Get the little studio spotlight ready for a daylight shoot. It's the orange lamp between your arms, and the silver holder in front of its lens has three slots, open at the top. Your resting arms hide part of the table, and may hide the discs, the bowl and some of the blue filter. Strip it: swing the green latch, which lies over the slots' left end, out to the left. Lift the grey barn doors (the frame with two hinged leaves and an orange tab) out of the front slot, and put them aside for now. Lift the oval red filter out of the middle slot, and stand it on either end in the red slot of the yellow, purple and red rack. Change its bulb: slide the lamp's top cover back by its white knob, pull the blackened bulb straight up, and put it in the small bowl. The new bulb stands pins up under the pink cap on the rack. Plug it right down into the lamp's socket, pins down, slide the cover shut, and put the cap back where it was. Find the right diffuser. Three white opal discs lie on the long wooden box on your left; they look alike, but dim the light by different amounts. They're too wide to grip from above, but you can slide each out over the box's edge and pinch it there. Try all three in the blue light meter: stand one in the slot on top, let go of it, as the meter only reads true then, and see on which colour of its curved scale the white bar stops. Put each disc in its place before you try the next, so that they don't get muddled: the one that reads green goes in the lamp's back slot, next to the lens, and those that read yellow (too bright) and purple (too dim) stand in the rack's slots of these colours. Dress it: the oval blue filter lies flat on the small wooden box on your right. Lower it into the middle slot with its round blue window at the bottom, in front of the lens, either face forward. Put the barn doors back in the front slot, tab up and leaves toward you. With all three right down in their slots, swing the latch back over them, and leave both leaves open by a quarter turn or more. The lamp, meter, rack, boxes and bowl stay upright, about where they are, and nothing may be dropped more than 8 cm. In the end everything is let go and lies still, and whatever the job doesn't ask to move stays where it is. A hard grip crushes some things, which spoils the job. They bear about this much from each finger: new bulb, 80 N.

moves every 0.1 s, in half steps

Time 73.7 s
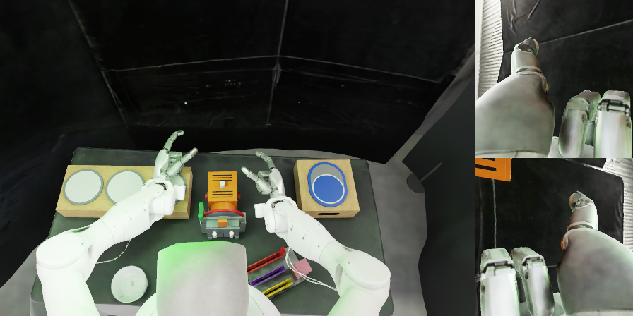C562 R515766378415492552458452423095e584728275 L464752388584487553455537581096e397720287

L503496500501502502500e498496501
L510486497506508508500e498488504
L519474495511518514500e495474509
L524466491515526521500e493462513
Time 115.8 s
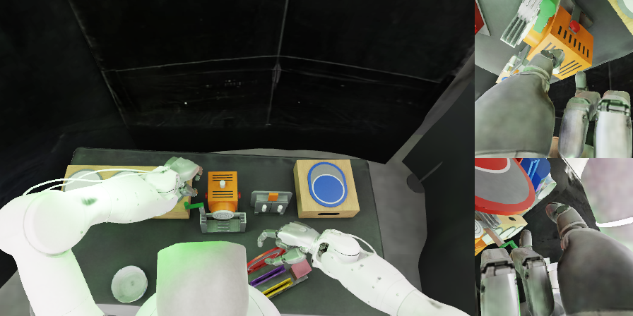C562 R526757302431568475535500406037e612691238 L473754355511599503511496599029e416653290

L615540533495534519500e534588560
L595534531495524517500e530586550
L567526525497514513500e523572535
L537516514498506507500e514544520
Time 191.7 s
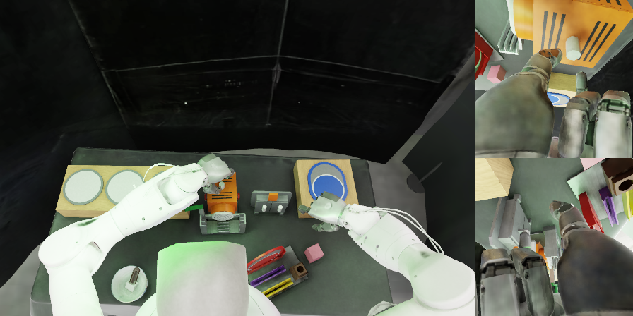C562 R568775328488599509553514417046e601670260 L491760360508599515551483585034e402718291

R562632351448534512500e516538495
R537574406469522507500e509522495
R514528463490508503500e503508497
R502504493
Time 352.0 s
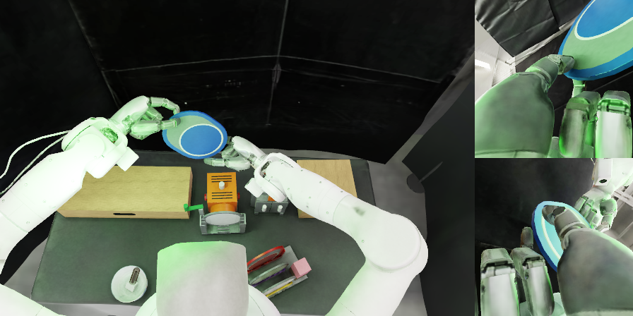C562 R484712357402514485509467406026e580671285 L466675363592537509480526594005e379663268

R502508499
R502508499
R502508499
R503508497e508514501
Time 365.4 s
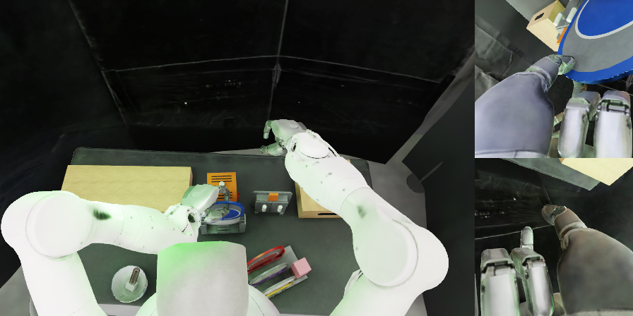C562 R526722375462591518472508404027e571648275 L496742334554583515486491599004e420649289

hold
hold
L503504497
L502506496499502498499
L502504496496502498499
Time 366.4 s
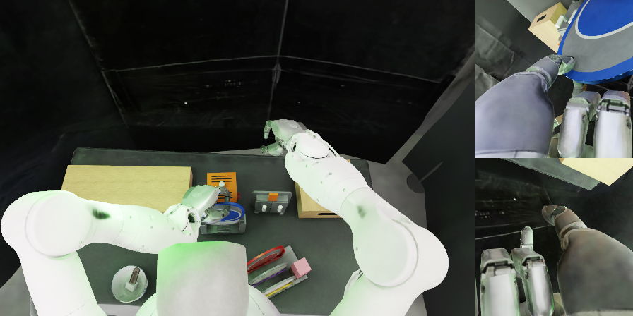C562 R526722375462591518472508404027e571648275 L496743334555582513487492599004e419650289

L500510500
L500510500
L500510500
L500510500
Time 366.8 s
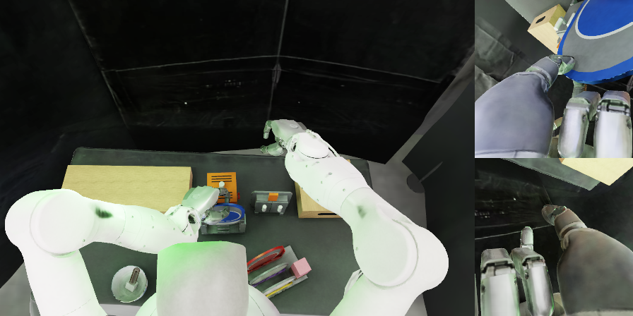C562 R526722375462591518472508404027e571648275 L496745334555582513487493599004e420651290

L500510500
L502510499
L502510499
L500510500
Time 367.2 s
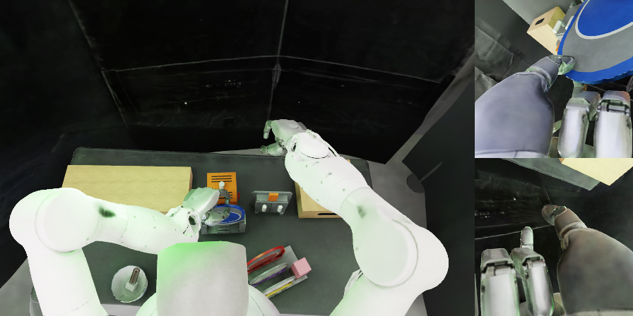C562 R526722375462591518472508404027e571648275 L496747334555582513487493599004e421652292

L500510500e493514508
L500514500e495518509
L498520501
L498518501
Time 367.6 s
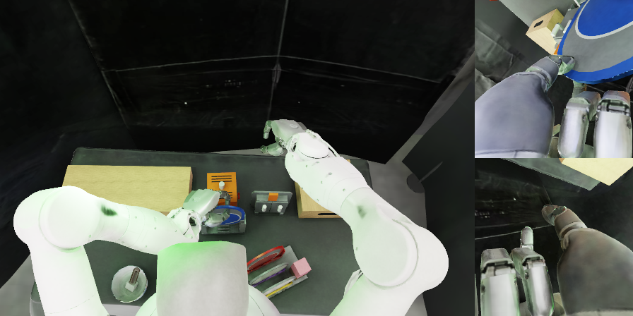C562 R526722375462591518472508404027e571648275 L496751334555582513487493599004e420655293

L500514500
L500514500
L500514500
L500512500
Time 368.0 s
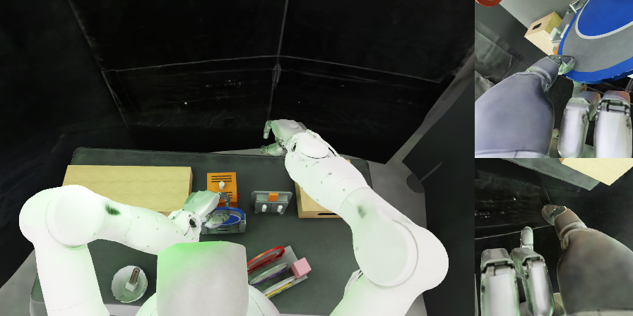C562 R526722375462591518472508404027e571648275 L496753334555583513487493599004e421657295

L500510500
L500510500
L500510500
L500508500e494514505
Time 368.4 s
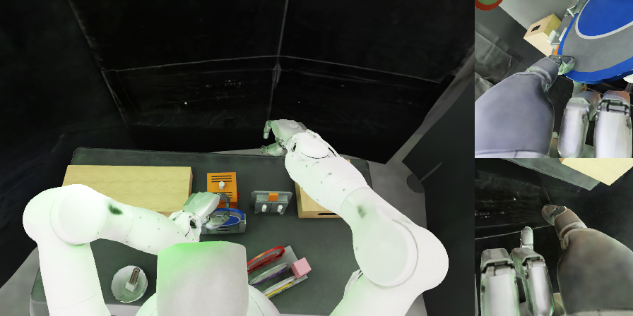C562 R526722375462591518472508404027e571648275 L496756334555582513487492599004e422659296

L500506500e491514505
L500508500
L500506500
L500506500
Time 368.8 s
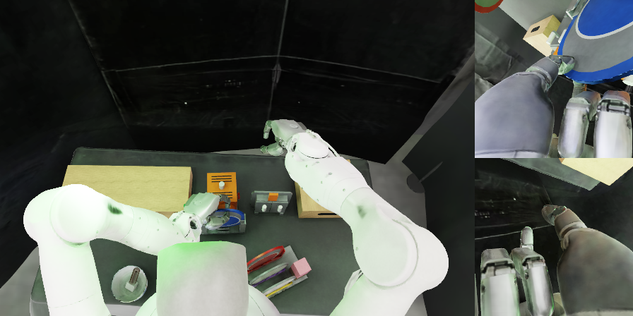C562 R526722375462591518472508404027e571648275 L496757334555582513487493599004e421661296

L500506500
L500506500
L500506500
L500508500
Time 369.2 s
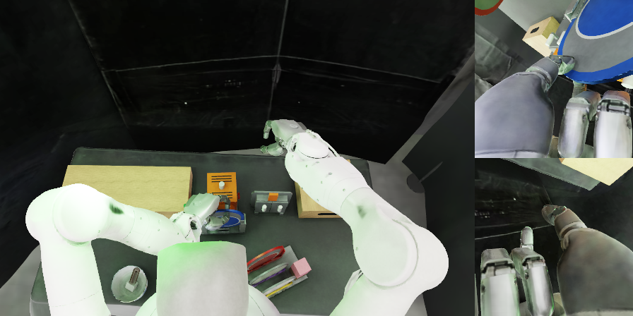C562 R526722375462591518472508404027e571648275 L496758334555583513487493599004e421662297

L500508500
L500506500
L500506500
L500502500
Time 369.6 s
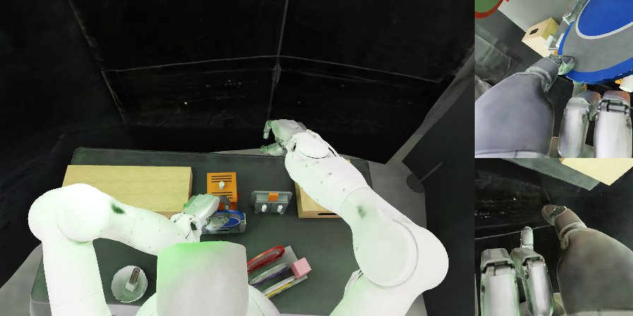C562 R526722375462591518472508404027e571648275 L496760334555583513487493599004e422663297

L502500499
hold
Le493506501
L500500500500500500514
L500500500500500500514e507496499
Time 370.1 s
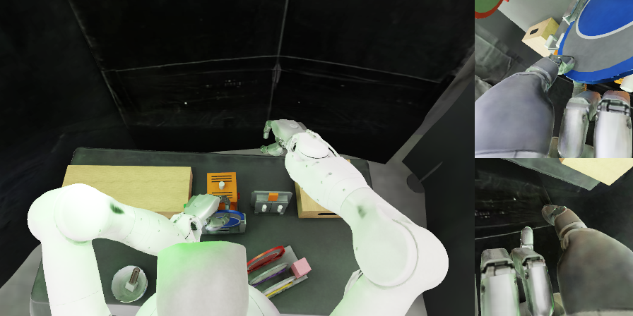C562 R526722375462591518472508404027e571648275 L496760334555582513487493599008e421663298

L500500500500500500509e510496500
hold
hold
hold
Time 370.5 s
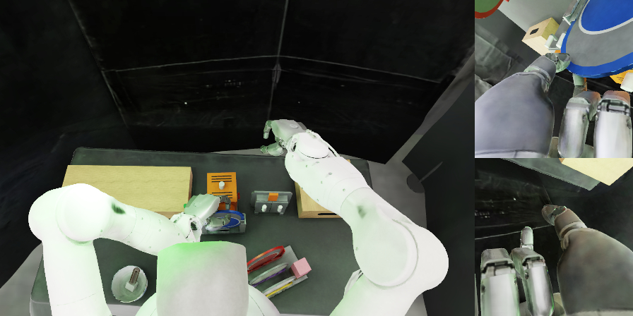C562 R526722375462591518472508404027e571648275 L496759334555582513487492599013e422663297

hold
L503488500500500500513
L506476501500500500513
L504480502500500500508
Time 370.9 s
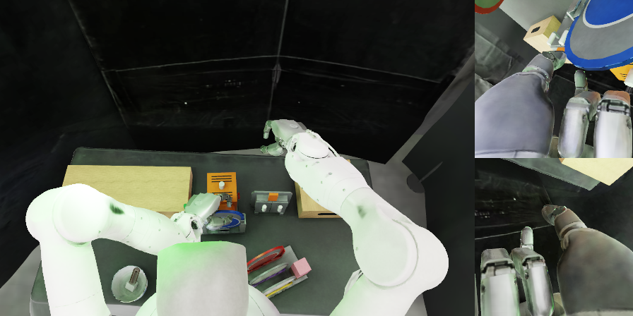C562 R526722375462591518472508404027e571648275 L497757334555582513487493599024e422661296

L504480502500500500515
L506476501500498500514
L504480499502498499507
L502492499
